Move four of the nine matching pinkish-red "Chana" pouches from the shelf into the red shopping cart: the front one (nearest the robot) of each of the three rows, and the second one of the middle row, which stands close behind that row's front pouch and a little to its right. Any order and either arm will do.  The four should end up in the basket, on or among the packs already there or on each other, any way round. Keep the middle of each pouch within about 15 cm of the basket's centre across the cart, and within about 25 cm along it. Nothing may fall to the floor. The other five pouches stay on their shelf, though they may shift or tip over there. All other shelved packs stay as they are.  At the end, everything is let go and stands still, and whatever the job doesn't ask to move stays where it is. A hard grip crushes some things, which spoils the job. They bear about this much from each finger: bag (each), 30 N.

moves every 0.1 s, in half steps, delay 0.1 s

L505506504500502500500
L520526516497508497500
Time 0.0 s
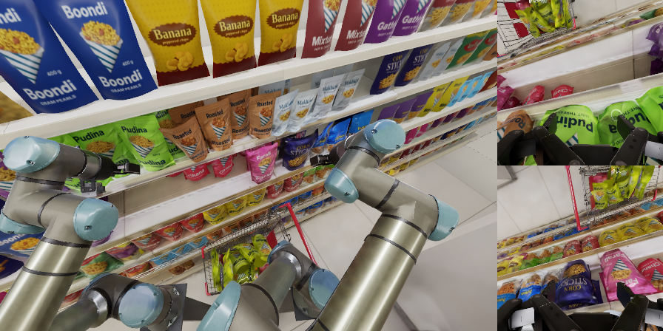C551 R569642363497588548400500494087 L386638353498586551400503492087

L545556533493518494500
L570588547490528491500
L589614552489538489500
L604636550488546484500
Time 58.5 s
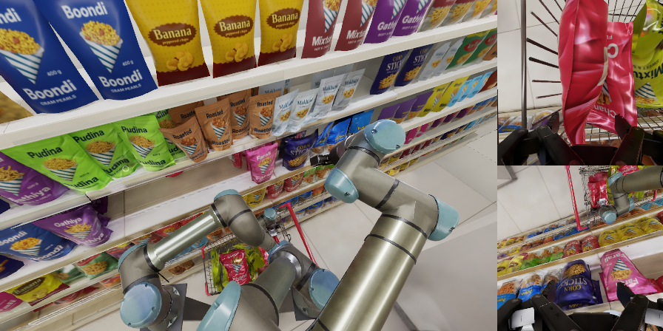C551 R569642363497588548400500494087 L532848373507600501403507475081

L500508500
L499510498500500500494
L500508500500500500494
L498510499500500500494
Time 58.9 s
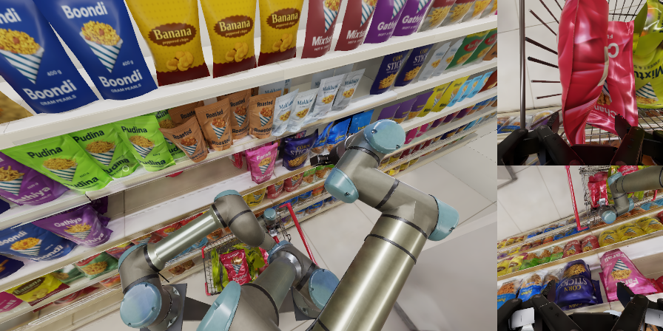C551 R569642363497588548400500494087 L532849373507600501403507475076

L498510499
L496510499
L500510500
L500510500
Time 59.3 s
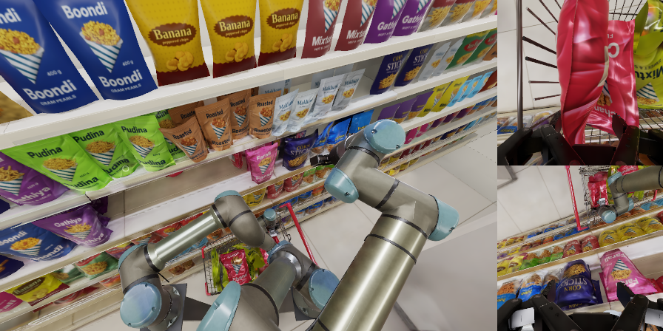C551 R569642363497588548400500494087 L532850373507600501403507475075

L498510499
L498510499
L498510499
L498510499
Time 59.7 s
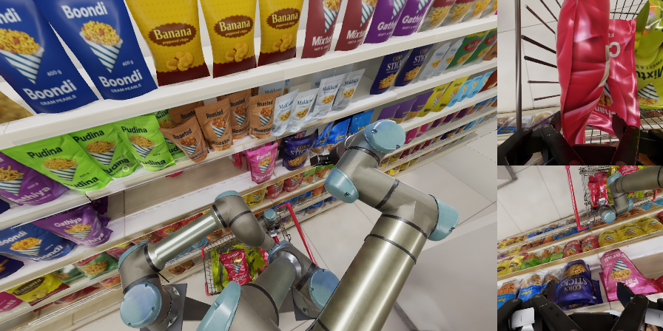C551 R569642363497588548400500494087 L532851373507600501403507475075

L498508499
L500508500
L500510500
L498510499
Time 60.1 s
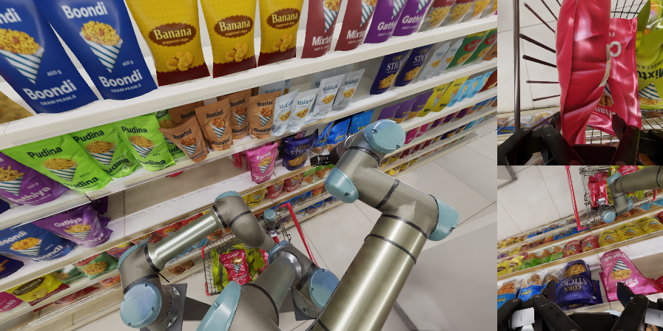C551 R569642363497588548400500494087 L532852373507600501403507475075

L498510499
L498510499
L498510499
L498510499
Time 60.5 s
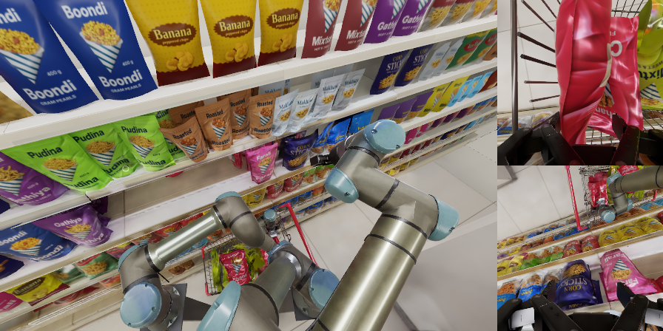C551 R569642363497588548400500494087 L532853373507600501403507475075

L498510499
L498510499
L498510499
L498510499
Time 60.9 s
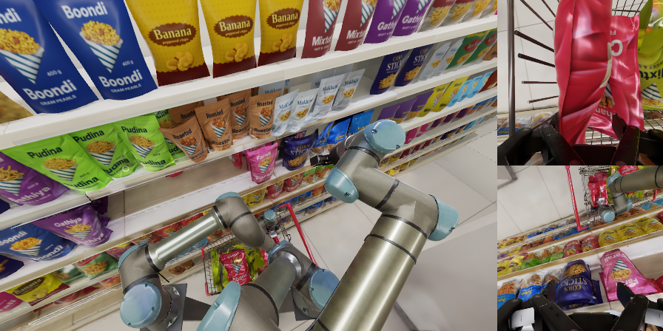C551 R569642363497588548400500494087 L532854373507600501403507475075

L500510500
L498510499
L500510500
L498508499
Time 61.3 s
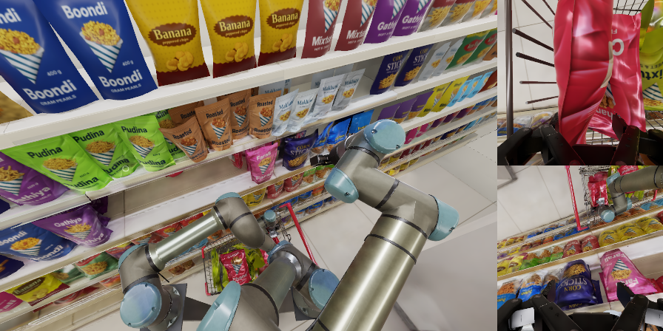C551 R569642363497588548400500494087 L532855373507600501403507475075

L498508499
L499508498
L498510499
L500510500
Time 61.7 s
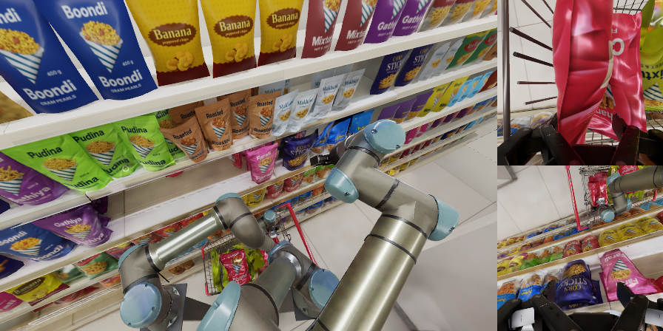C551 R569642363497588548400500494087 L533856373507600501403507475075

L498510499
L496510499
L498510499
L498510499
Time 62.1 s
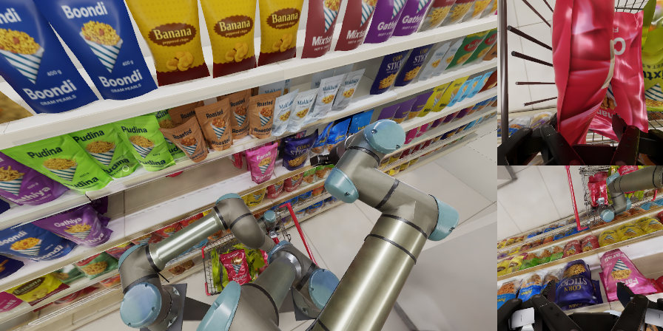C551 R569642363497588548400500494087 L533857373507600501403507475075

L498510499
L496510499
L498510499
L500508500
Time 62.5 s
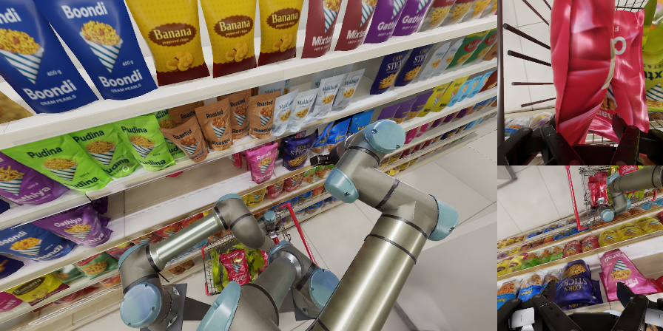C551 R569642363497588548400500494087 L533858373507600501403507475075

L498510499
L498510499
L498510499
L498506499
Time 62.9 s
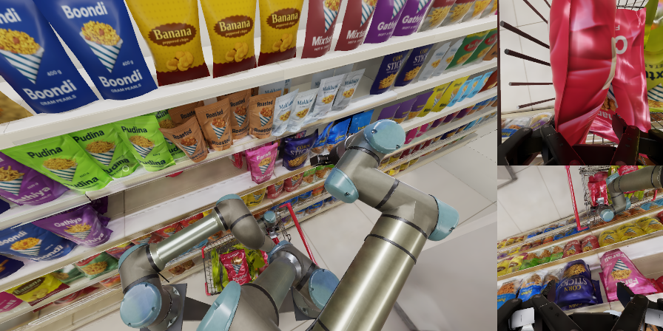C551 R569642363497588548400500494087 L533859373507600502403507475075

L498506499
L496504499
L498504499
hold
hold
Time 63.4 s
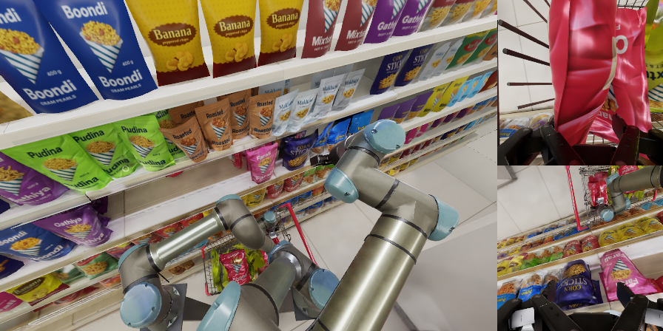C551 R569642363497588548400500494087 L533859373507600501403507475075

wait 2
L500502500500500500460
L500502500500500500460
L500500500500500500460
L498500499500500500460
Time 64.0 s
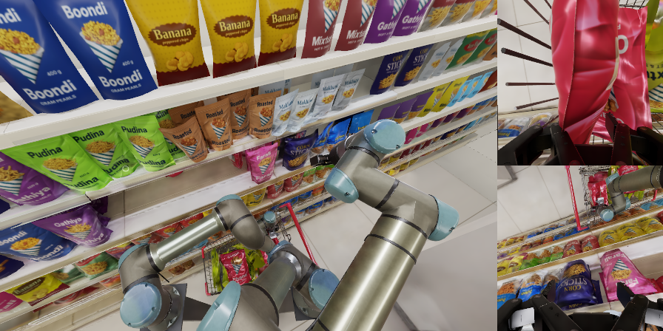C551 R569642363497588548400500494087 L533859373507600501403507475052

L498500499500500500460
L500500500500500500460
L500500500500500500460
hold
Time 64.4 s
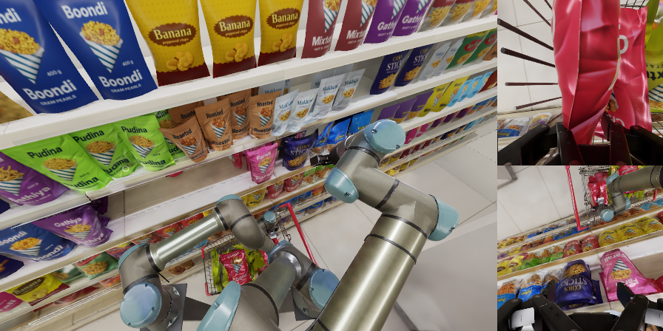C551 R569642363497588548400500494087 L533859373507600501403507475046

L493460496502500492490
L485422494504498487490
L472388490508500473490
L465384490509500467490
L446386485511500461490
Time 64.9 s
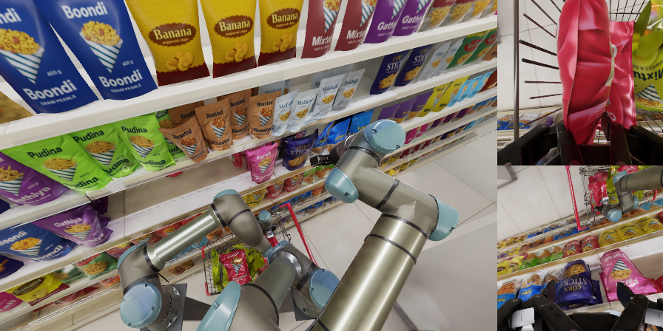C551 R569642363497588548400500494087 L527844371520598505405521475045

L440390483510500463490
L459432491507500475490
L486468498503500488490
L505496504
